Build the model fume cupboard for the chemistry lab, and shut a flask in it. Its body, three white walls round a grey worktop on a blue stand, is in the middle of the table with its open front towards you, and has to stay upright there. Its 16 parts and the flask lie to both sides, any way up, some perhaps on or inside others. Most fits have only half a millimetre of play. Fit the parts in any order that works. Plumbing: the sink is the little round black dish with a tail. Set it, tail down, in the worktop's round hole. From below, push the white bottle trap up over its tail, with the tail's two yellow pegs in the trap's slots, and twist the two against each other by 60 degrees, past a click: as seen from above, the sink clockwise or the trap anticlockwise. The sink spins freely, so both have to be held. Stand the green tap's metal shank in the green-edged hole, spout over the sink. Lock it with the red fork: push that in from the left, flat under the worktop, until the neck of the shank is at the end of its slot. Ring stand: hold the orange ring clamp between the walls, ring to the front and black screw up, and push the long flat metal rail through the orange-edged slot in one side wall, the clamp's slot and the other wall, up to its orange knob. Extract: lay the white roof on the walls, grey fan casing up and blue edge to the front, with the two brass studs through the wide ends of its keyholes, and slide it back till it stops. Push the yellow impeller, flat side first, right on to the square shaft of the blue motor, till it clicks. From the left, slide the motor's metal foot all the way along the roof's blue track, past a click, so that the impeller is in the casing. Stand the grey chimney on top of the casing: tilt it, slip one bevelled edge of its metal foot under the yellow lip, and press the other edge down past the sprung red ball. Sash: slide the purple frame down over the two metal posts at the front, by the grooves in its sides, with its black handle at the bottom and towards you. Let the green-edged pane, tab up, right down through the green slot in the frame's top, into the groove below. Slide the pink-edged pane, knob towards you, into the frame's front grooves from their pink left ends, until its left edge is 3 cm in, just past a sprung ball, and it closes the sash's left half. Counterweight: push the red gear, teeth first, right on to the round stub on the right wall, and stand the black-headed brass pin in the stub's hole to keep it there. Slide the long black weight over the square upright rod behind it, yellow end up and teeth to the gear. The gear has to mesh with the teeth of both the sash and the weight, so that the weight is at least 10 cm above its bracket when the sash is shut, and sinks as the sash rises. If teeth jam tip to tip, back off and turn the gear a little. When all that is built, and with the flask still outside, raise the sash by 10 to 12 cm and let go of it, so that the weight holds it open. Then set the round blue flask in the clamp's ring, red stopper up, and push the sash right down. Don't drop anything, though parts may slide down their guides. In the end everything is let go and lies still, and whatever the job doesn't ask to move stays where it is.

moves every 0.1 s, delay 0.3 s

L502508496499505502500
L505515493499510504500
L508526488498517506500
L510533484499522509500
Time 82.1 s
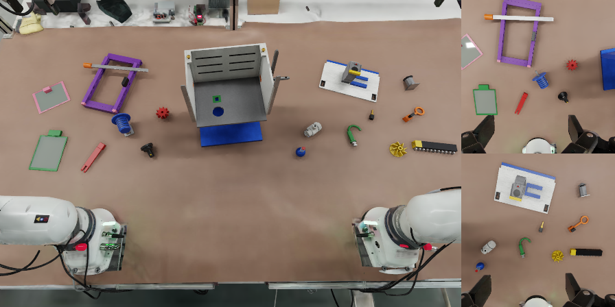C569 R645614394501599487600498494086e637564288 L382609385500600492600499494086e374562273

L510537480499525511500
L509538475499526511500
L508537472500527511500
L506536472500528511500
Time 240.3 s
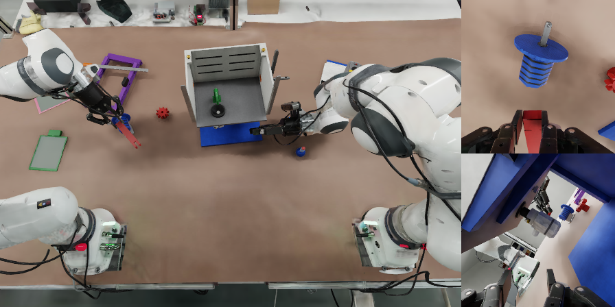C569 R519707351402494483486584552044e586602314 L396703359536588468570497571024e372565290

L530495510501480501490
L532494510501479501490
L534494511501477501490
L528495510501480501490
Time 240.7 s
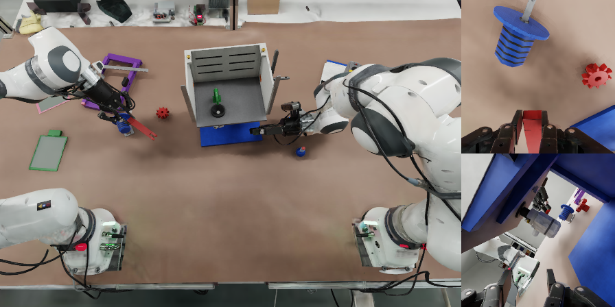C569 R519707351402494483486584552044e586602314 L408700362542587474556498583024e375565287

L531494510501479501490
L533493511501477501490
L528495511501479501490
L530494511501478502490
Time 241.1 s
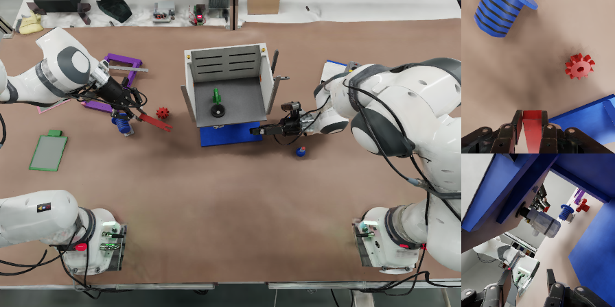C569 R519707351402494483486584552044e586602314 L419698364546587481541498591024e377564285

L531493512500477501490
L527494511500479501490
L525494511500481501490
L520496510501482501490
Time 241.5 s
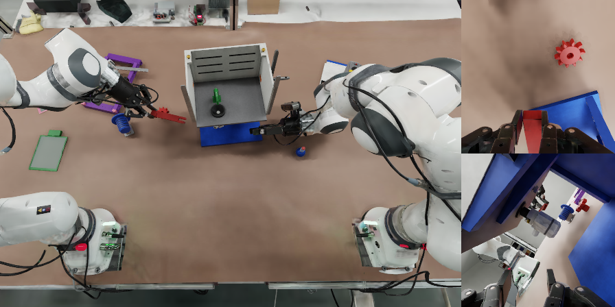C569 R519707351402494483486584552044e586602314 L430695367549587490522499598024e379564282

L517496510501484501490
L514497509501485501490
L510498508501487501490
L507498508501489500490
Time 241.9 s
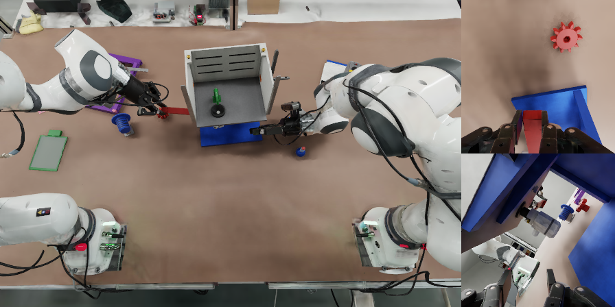C569 R519707351402494483486584552044e586602314 L439693369550587497507500600024e381563280

L504498508501490500490
L503499508501491500490
L504499508501491501490
L505498508501491501490
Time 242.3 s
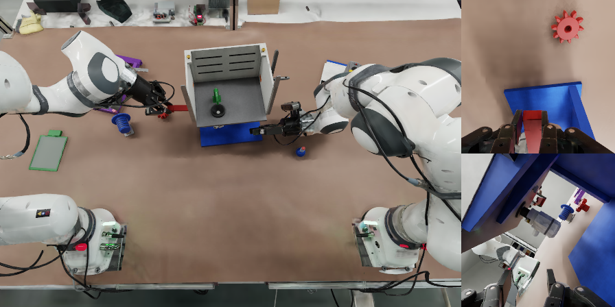C569 R519707351402494483486584552044e586602314 L444692369550587500500500600024e382563280

L505498508501491500490
L502499507501493500490
L499499507501494500490
L497499507501495500490
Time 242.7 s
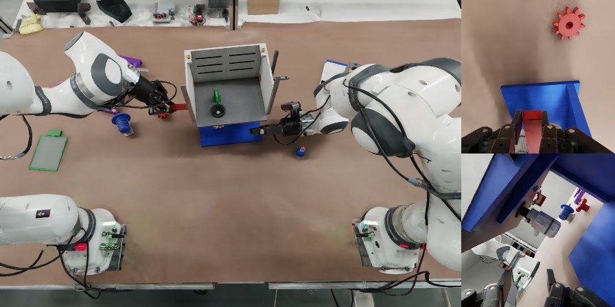C569 R519707351402494483486584552044e586602314 L446692370549587502495500600024e382563280

L496500507501495500490
L496499507501495500490
L497500506501496500490
L497501503
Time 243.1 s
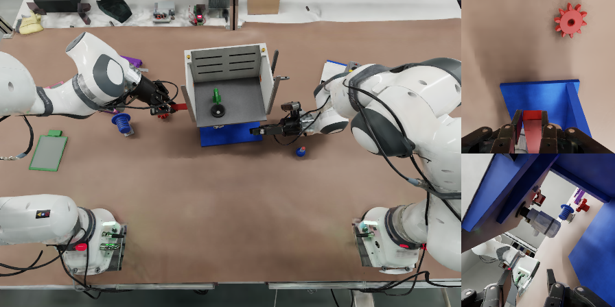C569 R519707351402494483486584552044e586602314 L447692370550587503493501600024e383563279

L498501501
L498501499
L498501499
hold
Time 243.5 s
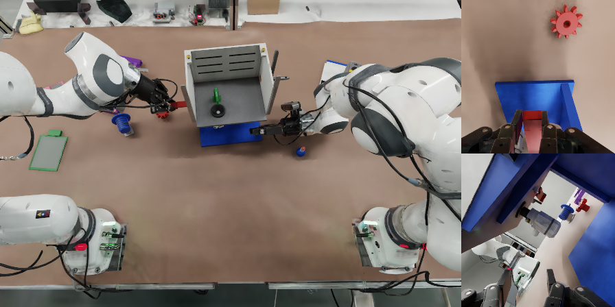C569 R519707351402494483486584552044e586602314 L446691372550587506489499599024e383563279

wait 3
L505498500
L509497501
L512497501
L511497501
L511496503
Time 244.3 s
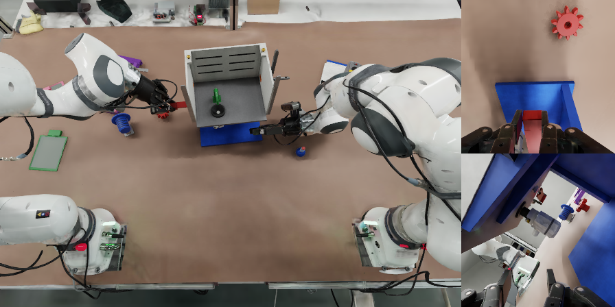C569 R519707351402494483486584552044e586602314 L446692371549587506489500599024e383563279

L512496504
L513495504500501499490
L514495504
L512496504
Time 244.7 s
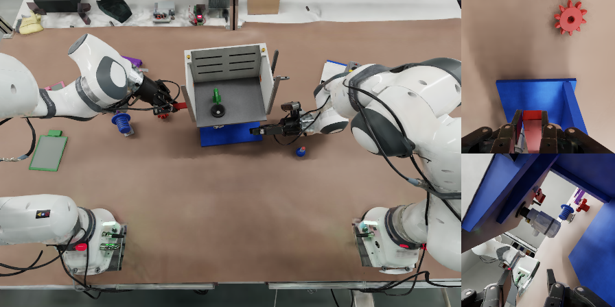C569 R519707351402494483486584552044e586602314 L449691370549587506489499599024e383563279

L510497505
L508498505
L507498505
L507498504
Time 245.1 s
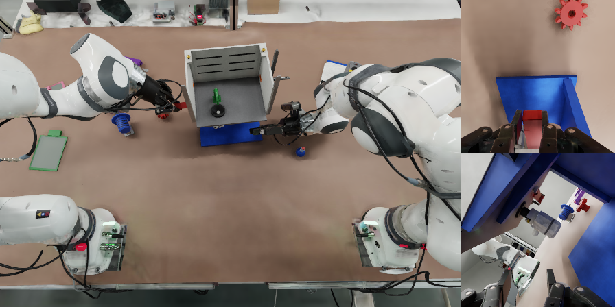C569 R519707351402494483486584552044e586602314 L451690370549587506489499599024e383563279

L507499504
R500500500500500500495 L506499504
L505501503
L504501503
L503501503
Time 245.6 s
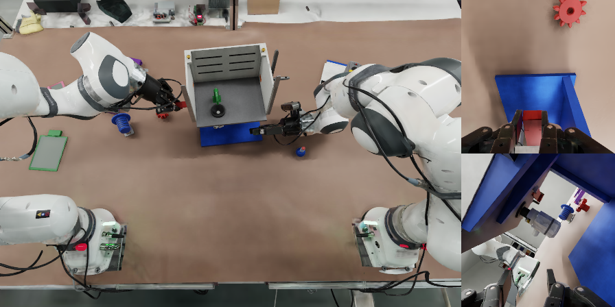C569 R519707351402494483486584552044e586602314 L451690371550587506489499599024e383563279

L503501503
L502501503
L501501502
hold
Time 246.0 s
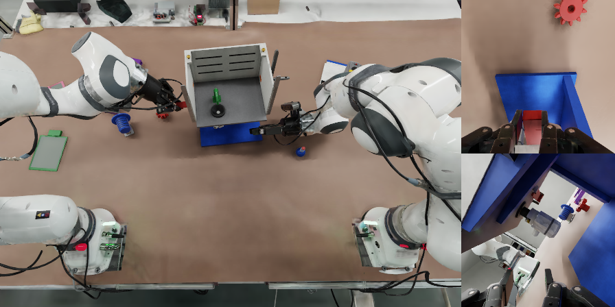C569 R519707351402494483486584552040e586602314 L452690371550587506490499599024e383563279

hold
L498501499
L498501498
L498501498
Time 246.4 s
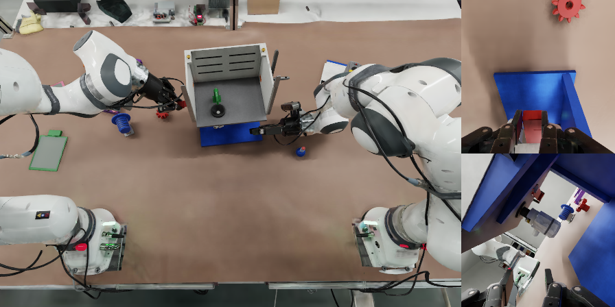C569 R519707351402494483486584552040e586602314 L453690372550586506490499599024e383564281

L498501498
L498501498
L498501498
L498501498
L498500498499500502490
L498500498
L499500498
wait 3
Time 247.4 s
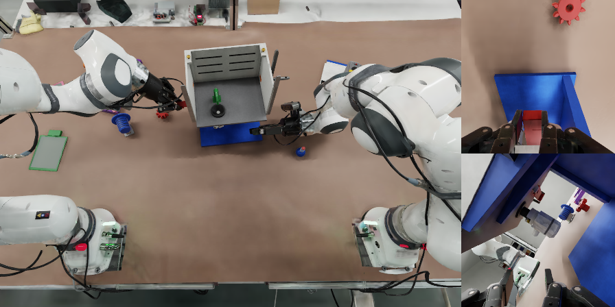C569 R519707351402494483486584552040e586602314 L453690372549587505490500599024e383564281

L501499500
L502498500
L503498500
L504498501
L505498501
L506498501
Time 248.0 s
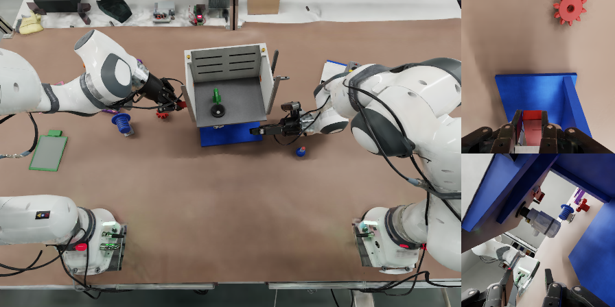C569 R519707351402494483486584552040e586602314 L453690371549587505490500599024e383564281

L506499501
L506499501
L508500501
L510500502
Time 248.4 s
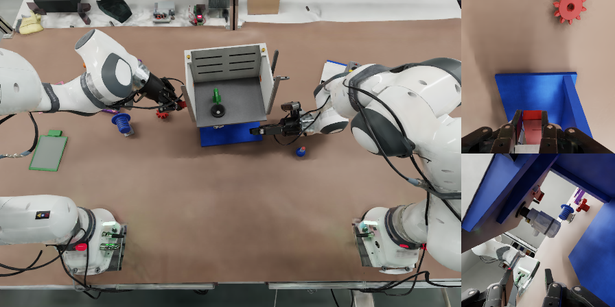C569 R519707351402494483486584552040e586602314 L453690371548587505490500599024e383564281

L509500502
L508501502
L507501502
L507501502
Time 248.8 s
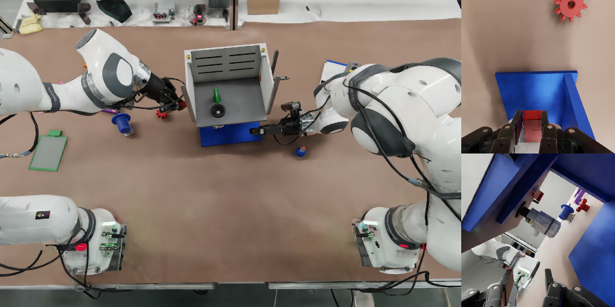C569 R519707351402494483486584552040e586602314 L454689371548588505490500599024e383564281

L507501502
L507501502
L507501503
L506501503
L506501503
L506501502
L504501501
L502500501
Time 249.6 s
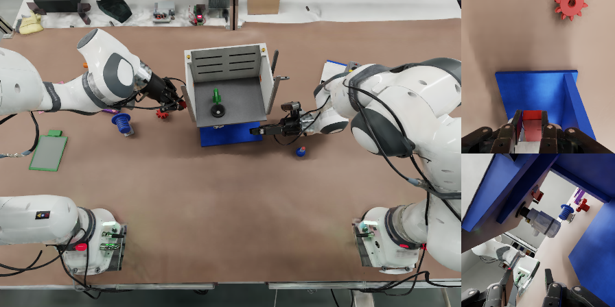C569 R519707351402494483486584552040e586602314 L455690371548587505490500599024e384564281

hold
L496500499
L495500499
L494500499
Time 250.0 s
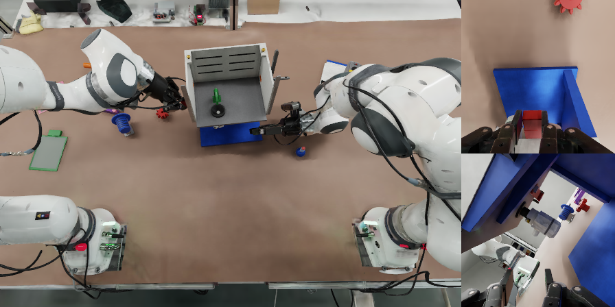C569 R519707351402494483486584552040e586602314 L457690372549587505490500599024e384564283

L494500499
L494500499
L494500499
L498500499
L502500499
L505500500
L508500500
L509500500
L512500501
L514501502
L514501502
L514501502
